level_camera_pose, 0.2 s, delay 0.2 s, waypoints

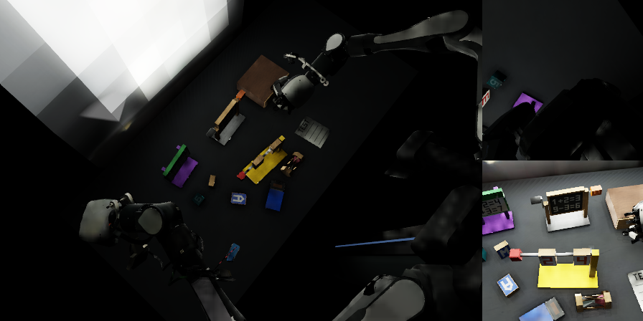R 133 983 531, -7 100 6, -63 0 -78, 39, tips -48 -103 66, -48 -39 72, -30 -74 2, -42 -74 -12, -52 -71 -29. L -295 805 88, -1 98 20, -100 0 -8, 57, tips 8 -111 80, 9 -28 81, 18 -73 14, 36 -72 6, 55 -70 -2. Camera 1011, 0 96 29, 100 0 0
R533746383493600506437500422039t500500500i500500500m500500500r500500500l500500500 L426701272499598520400500492057t500500500i500500500m500500500r500500500l500500500

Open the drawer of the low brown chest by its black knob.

R533746383493600505437500422034 L426701272499598520400500491064t500501500i500499500
